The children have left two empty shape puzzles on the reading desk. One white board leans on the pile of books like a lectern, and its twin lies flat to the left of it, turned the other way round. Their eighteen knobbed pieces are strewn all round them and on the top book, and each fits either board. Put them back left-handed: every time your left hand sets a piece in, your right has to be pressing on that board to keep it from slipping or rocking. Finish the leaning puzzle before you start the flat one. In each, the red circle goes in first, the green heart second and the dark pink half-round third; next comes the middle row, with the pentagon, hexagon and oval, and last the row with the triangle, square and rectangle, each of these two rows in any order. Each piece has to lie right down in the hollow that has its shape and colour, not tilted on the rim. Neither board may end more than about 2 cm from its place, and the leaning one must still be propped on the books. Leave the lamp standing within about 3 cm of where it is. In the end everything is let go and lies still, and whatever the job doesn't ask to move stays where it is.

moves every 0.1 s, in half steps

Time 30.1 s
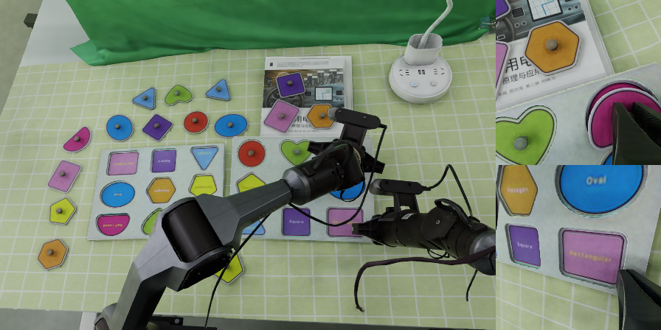C565 R532706305462588527592538504001 L525696344517584552593504463012

R504504497 L496512501
R504504497 L499510504
R504504497 L502506508
R504504497 L500504512
R504504497 L499500516
R504504497 L495500515
R504504497 L493502516
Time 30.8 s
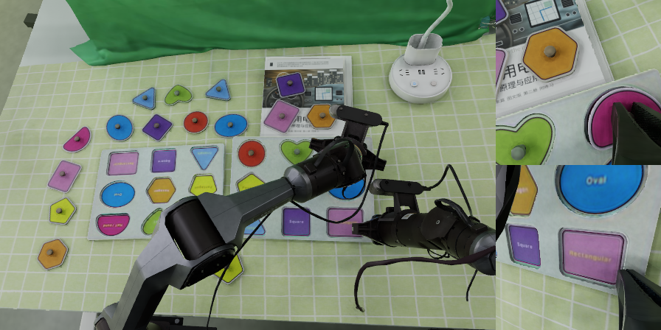C565 R532706305462588527592538504001 L526695346518583552593504463012

R504504499 L494504511
R504504497 L493506507
R504504497 L493506507
R504504497 L493506507
R504504497 L495506507
R504504497 L495506505
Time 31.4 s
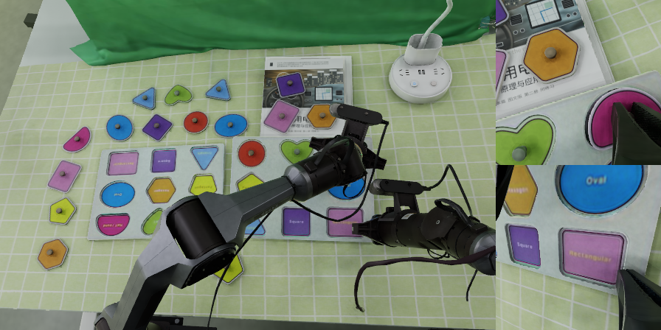C565 R532706305462588527592538504001 L526695346517584552593504463012

R504504497 L497506505
R504504497 L497506505
R504504499 L496506503
R504504497 L496504503
R504504497 L496504503
R504504497 L496504503
R504504497 L496504503
R504504497 L496504503
R504504497 L496504503
R504504499 L496504503
R504504497 L496504503
R504504497 L498496500
R504504497 L498488498
R504504497 L496476489
R504504497 L496464478
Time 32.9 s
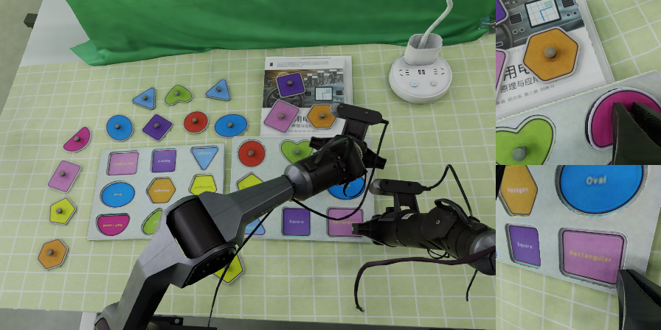C565 R532706305462588527592538504001 L526695346517584551593504463012

R504504497 L495466476
R504504497 L499470474
R504504497 L504484479
R504504497 L507496482
R504504497 L511492483
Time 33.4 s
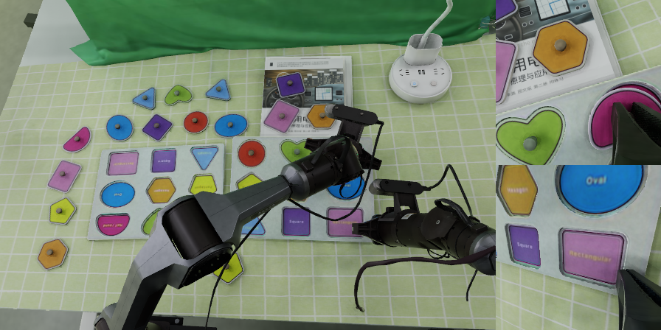C565 R532706305462588527592538504001 L523696346515585550593505464012

R504504497 L514486487503504495500
R504504497 L511484485504504497500
R504504497 L511484485
R504504497 L511484485
R504504497 L509484486
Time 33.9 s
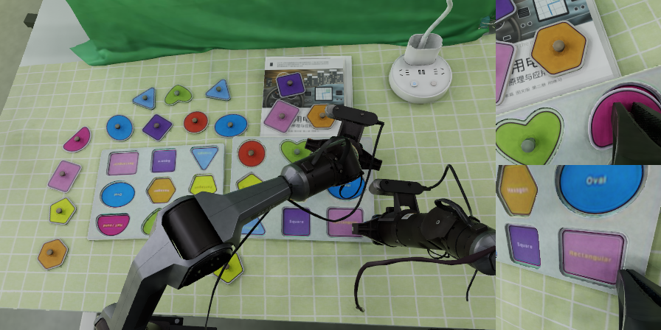C565 R532706305462588527592538504001 L524696345515585551593505464012

R504504497 L509484486
R504504497 L510486488
R504504497 L509486494
R504504497 L505492497
R504504497 L502496500
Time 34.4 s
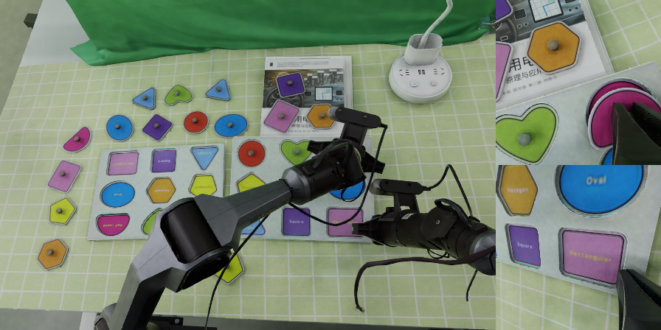C565 R532706305462588527592538504001 L525694344516584551593505463012

R504504497
R504504497
R504504497
R504504497
R504504497 L501504504
R504504497 L503508505
R504504497 L504516507
R504504497 L504522507
R504504497 L502524508
R504504497 L499520506
R504504497 L497516505
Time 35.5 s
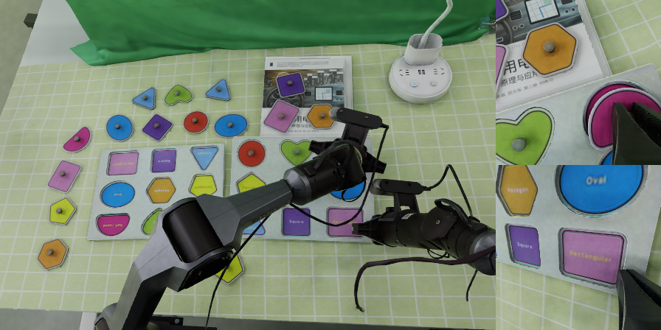C565 R532706305462588527592538504001 L526695344518584552593504462012

R504504497 L495514505
R504504497 L495514505
R504504497 L495512507
R504504497 L496510509
R504504497 L498506513
R504504497 L501500516
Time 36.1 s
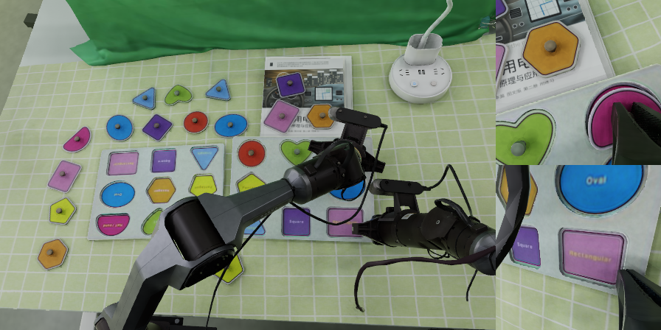C565 R532706305462588527592538504001 L526696345517584552593504463012

R504504497 L499498516
R504504497 L497500515
R504504497 L498502511
R504504497 L499502506
R504504497 L499502506
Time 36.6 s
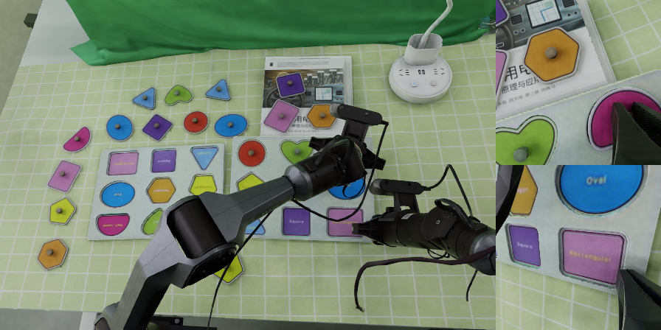C565 R532706305462588527592538504001 L526696346517584552593505462012

R504504497 L499502506
R504504497 L501502506
R504504497 L501502504
R504504497 L499502504
R504504497 L499502504
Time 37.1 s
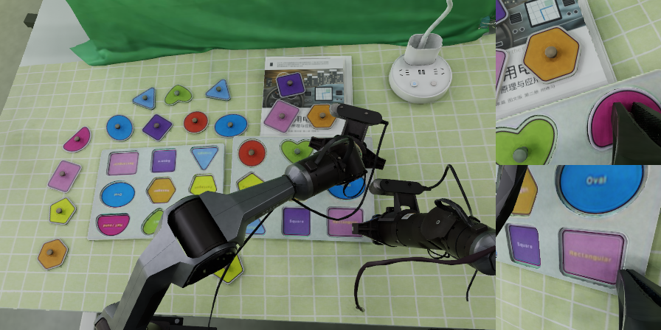C565 R532706305462588527592538504001 L526696347517584551593505463012

R504504497
R504504497
R504504497
R504504497 L500500502500500500520
R504504497 L500500502500500500520
R504504497 L500500500500500500513
R504504497 L501500494
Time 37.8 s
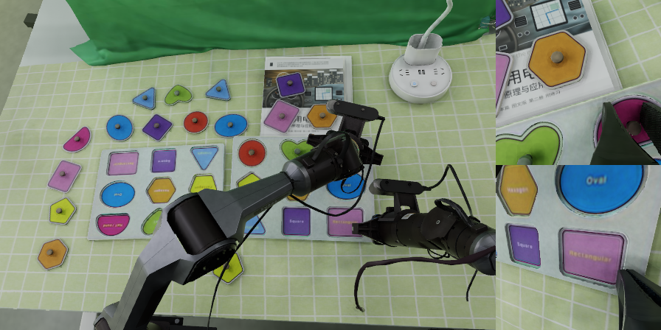C565 R532706305462588527592538504001 L525696349517584552593504464031

R504504497 L504498489
R504504497 L504498489
R504504497 L502500489
R504504497 L502488489
R504504497 L498476490
R504504497 L503452487498508502500
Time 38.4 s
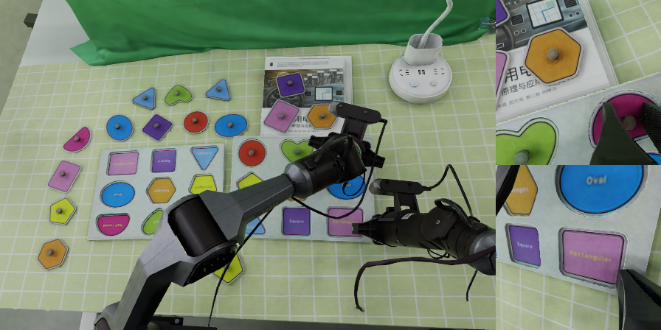C565 R532706305462588527592538504001 L526696347517584551593504463031

R504504497 L510428488498514500500
R504504497 L528398507501534496500
R504504497 L540380527504550489500
R504504497 L526394558506560491500
R504504497 L503418585509562492500
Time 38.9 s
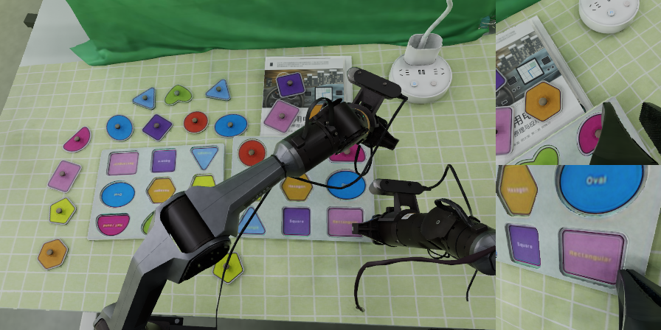C565 R532706305462588527592538504001 L533675352535581546578502438031

R504504497 L459486600504554501500
R504504497 L430542600500546508500
R504504497 L416584580490526512500
R504504497 L417602564486508513500
R504504497 L439596529486498511500
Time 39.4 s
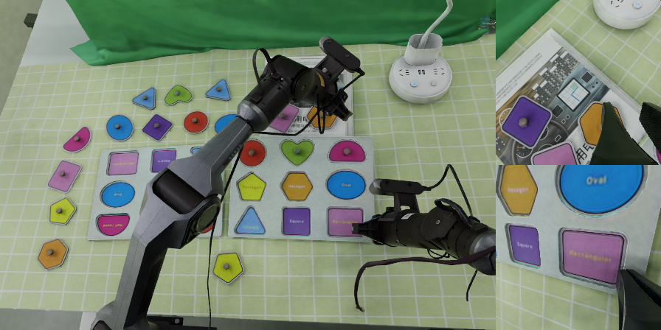C565 R532706305462588527592538504001 L519684370540584536562504422031

R504504497 L456588503486498509500
R504504497 L478556494491498504500
R504504497 L489526498
R504504497 L497504505
R504504497 L497500507
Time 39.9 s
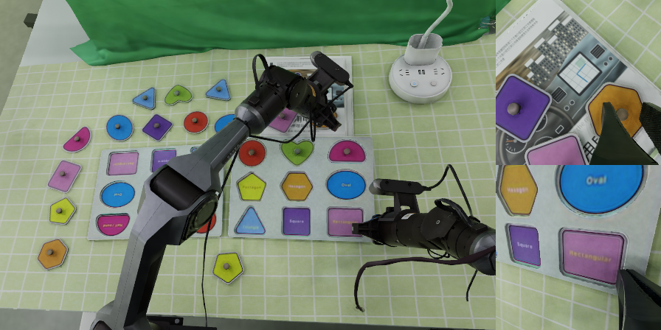C565 R532706305462588527592538504001 L515693368536588531563502422031

R504504497 L497498505
R504504497 L497498505
R504504497 L497500505
R504504497 L497500505
R504504497
R504504497
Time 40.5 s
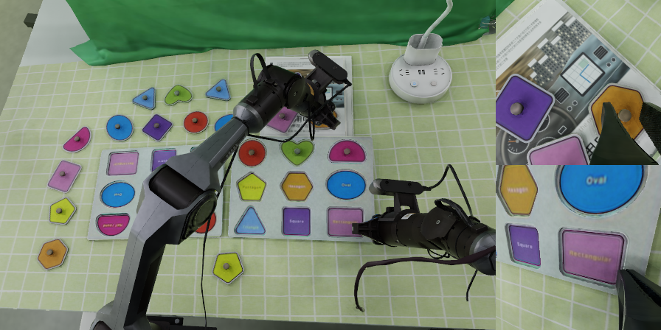C565 R532706305462588527592538504001 L515693369537587531564501423031

R504504497
R504504497
R504504497 L501506496502500500495
R504504497 L503512493502500498495
R504504497 L503514493502500498493
R504504497 L505512495502500498493
R504504497 L505502497502500500493
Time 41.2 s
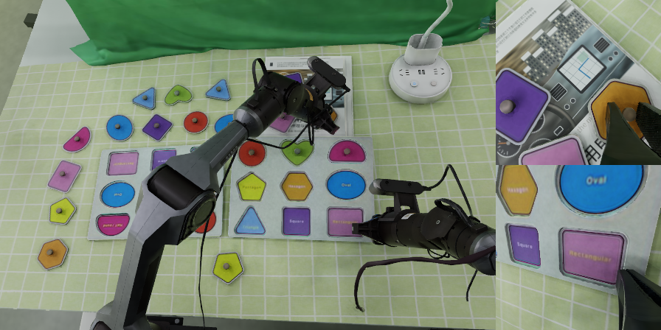C565 R532706305462588527592538504001 L514697368537587532564501423022

R504504497 L506496499502500500493
R504504497 L506494499502500500493
R504504497 L504494499502502500493
R504504497 L504494499502502500494
R504504497 L504494497502502500495
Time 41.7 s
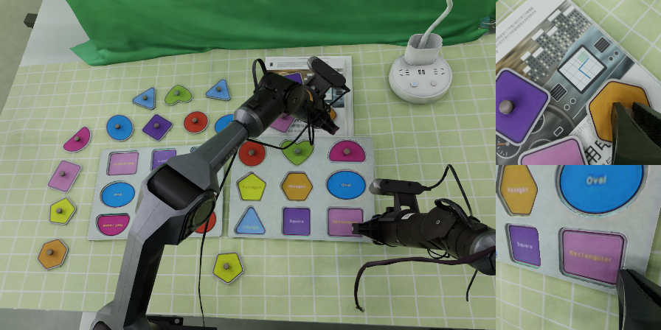C565 R532706305462588527592538504001 L514697369537587532564501423013

R504504497 L504494497502500500495
R504504497 L504494497502500500495
R504504497 L504492497500500500506
R504504497 L502490498
R504504497 L492470500503494504500
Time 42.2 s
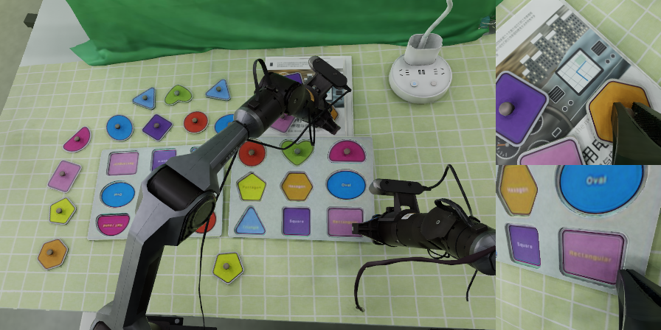C565 R532706305462588527592538504001 L515696368538587532564501423012

R504504497 L484448503509486506500
R504504497 L476442474514482507500
R504504497 L470448445516482509500
R504504497 L468470411516488507500
R504504497 L466486395516494507500
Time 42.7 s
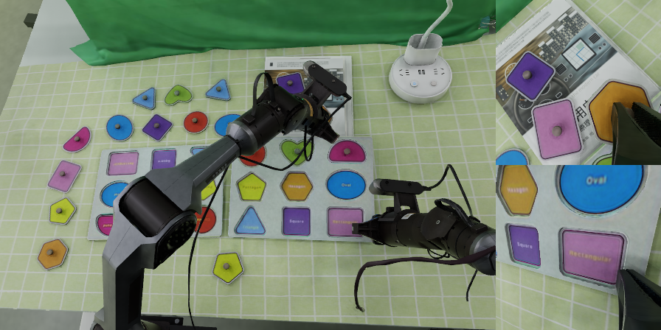C565 R532706305462588527592538504001 L510686358530585543570512429012

R504504497 L462502381515500503500
R504504497 L458510374513506502500
R504504497 L456530374507510503500
R504504497 L457548378501514506500
R504504497 L464560415496510509500
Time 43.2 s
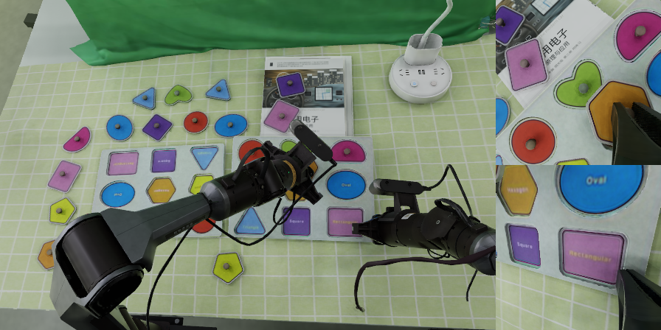C565 R532706305462588527592538504001 L501691332529584546564518426012

R504504497 L471564449494506509500
R504504497 L484542481495502505500
R504504497 L493522493
R504504497 L498512498
R504504497 L496510499
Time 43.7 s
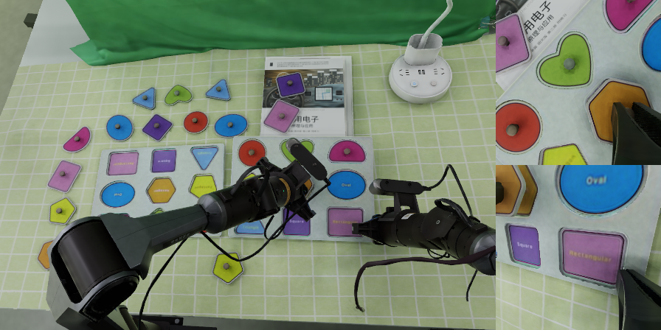C565 R532706305462588527592538504001 L499696327529585544562518424012

R504504497 L496512499
R504504497 L496512499
R504504497 L496510501
R504504497 L496508501
R504504497 L496506501
R504504497 L498504500
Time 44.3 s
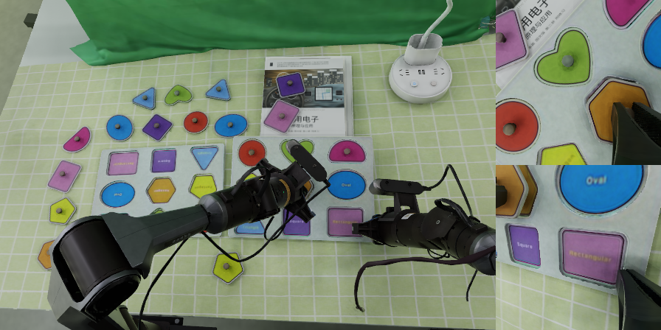C565 R532706305462588527592538504001 L498697327528586543562518424012

R504504497
R504504497
R504504497
R504504497
R504504497 L498510502
R504504497 L496520503
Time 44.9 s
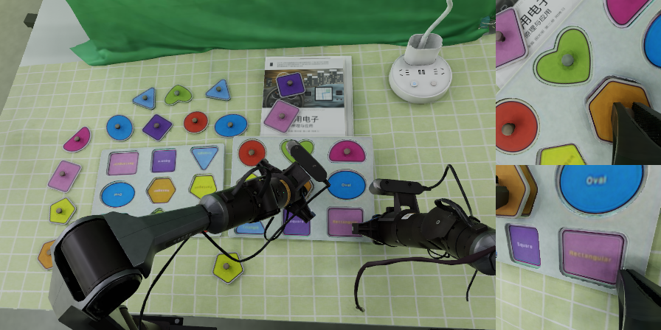C565 R532706305462588527592538504001 L498698327528586543562518424012

R504504497 L496524501
R504504497 L496522501
R504504497 L498512500
R504504497 L498506500
R504504497 L498506498
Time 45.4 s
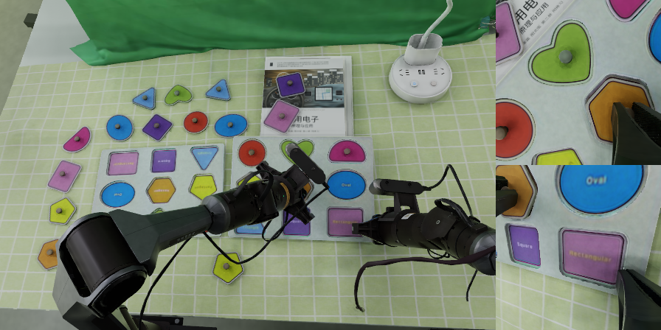C565 R532706305462588527592538504001 L498700327529585543562518424012

R504504497 L498504498
R504504497 L500502500
R504504497 L502500502
R504504497 L507500503
R504504497 L509500506
R504504497 L509500506
R504504497 L507500507
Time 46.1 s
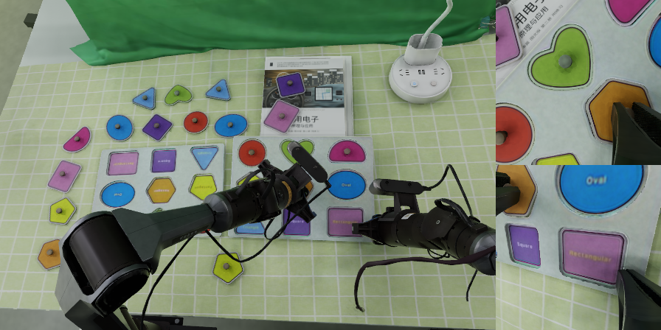C565 R532706305462588527592538504001 L499700328529585543562518424012

R504504497 L505500505
R504504497 L505500505
R504504497 L505500503
R504504497 L505500503
R504504497 L505500503
R504504497 L505500503
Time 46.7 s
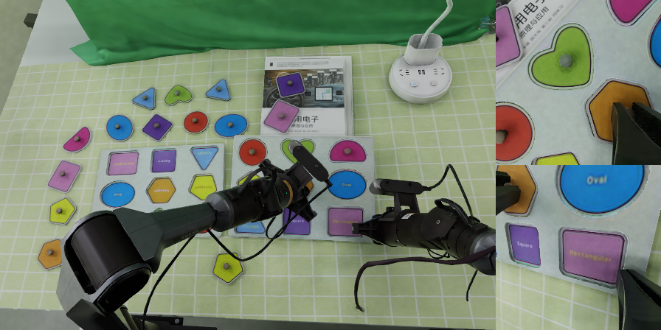C565 R532706305462588527592538504001 L499700328528586543563518424012

R504504497 L505500503
R504504497
R504504497
R504504497
R504504497
R504504497
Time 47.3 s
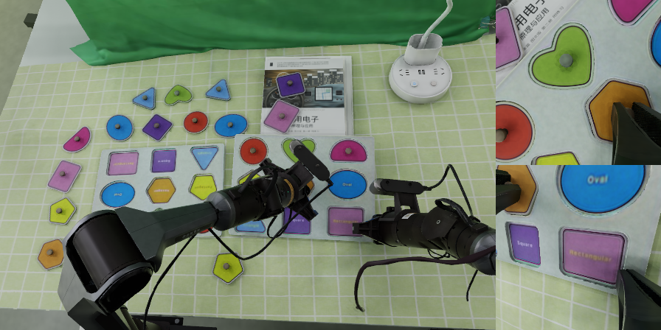C565 R532706306462588527592538504001 L500700329527586543562518424012

R504504497 L502500500500500500520
R504504497 L502500500500500500520
R503504495 L502498500500500498513
R503504495 L502494500
R504504497 L500494500
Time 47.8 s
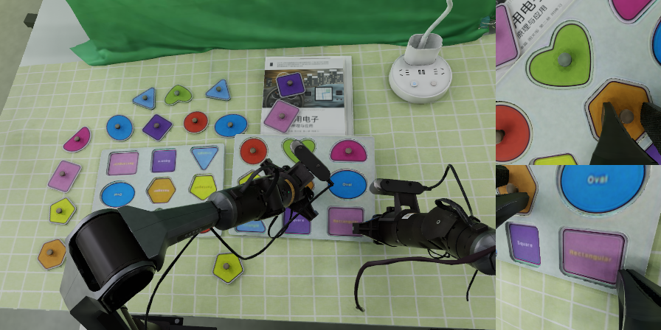C565 R532706306462588527592538504001 L500701329527586543562518424031

R504504497 L500494500
R503504495 L500496500
R504504497 L500484498
R504504497 L499472494
R504504497 L476464470494506511500
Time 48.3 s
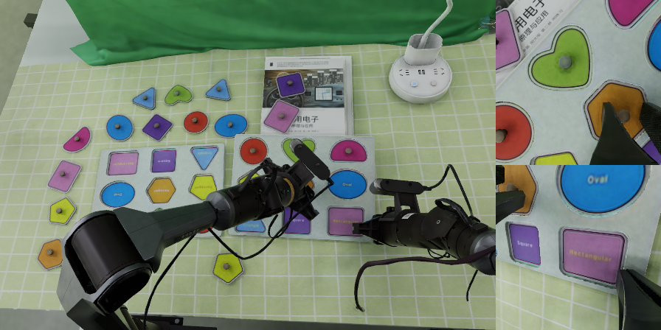C565 R532706306462588527592538504001 L500699328528586543563517424031

R504504497 L455460448488510523500
R504504497 L430466416482518530500
R503504495 L413476395476524531500
R501504496 L396496382470528531500
R504504497 L389508376466528531500
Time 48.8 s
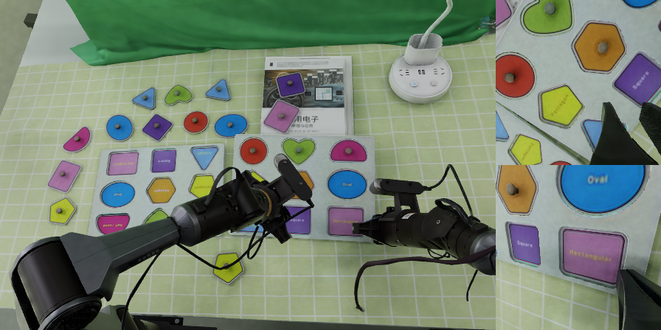C565 R532706306462588527592538504001 L485692312518594528549516414031

R504504497 L387522378463526530500
R504504497 L386528382461522528500
R504504497 L401542404468514523500
R503504495 L415552425473508520500
R504504497 L436556446481504518500
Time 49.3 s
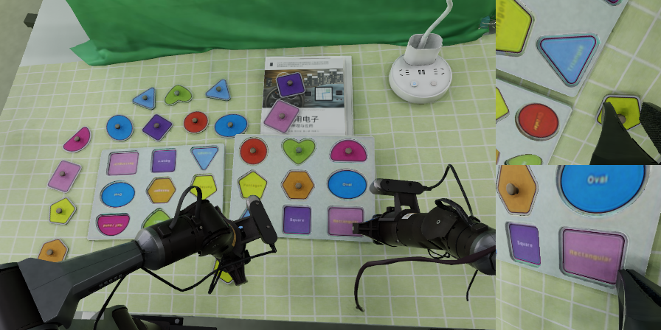C565 R532706306462588527592538504001 L466698292505600506536504407031

R504504497 L448556455485502515500
R502504498 L468538474490502510500
R504504497 L483524485493500507500
R504504497 L490512492
R503504495 L492510491
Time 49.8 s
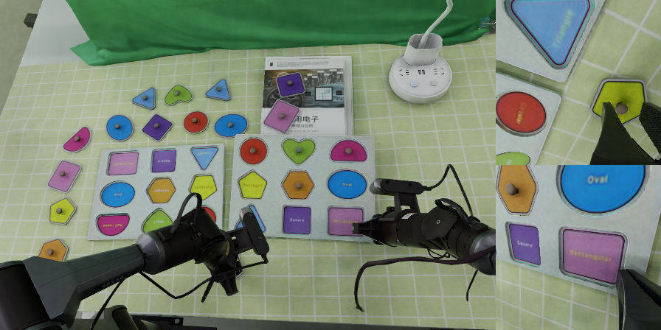C565 R532706306462588527592538504001 L462703289501600502536501407031

R504504497 L493510493
R504504497 L493510493
R503504495 L493508493
R503504495 L495504495
R504504497 L497502496
